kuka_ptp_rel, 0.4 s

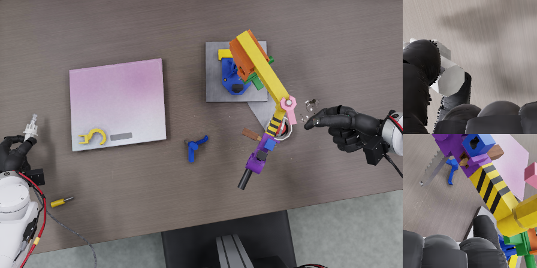R joints 7 -6 -23 -112 99 43 8, 385 -194 285, 37 93 -1, -4 3 100, 52, tips -3 -109 201, 3 -179 198, -3 -123 118, 10 -123 107, 23 -120 99. L joints 30 -23 20 -71 -85 3 21, 498 496 56, 76 -51 -40, 10 70 -71, 17, tips -17 127 194, -18 153 192, -27 122 116, -12 121 111, 6 120 104. Camera 347 50 1167, 8 -1 -100, -16 -99 0

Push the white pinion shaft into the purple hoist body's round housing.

R: GRIP(50.5)
L: PTP_REL {A1 0.10, A2 -0.10, A3 -0.03, A4 0.17, A5 -0.02, A6 -0.07, A7 -0.08}
L: GRIP(0.0)
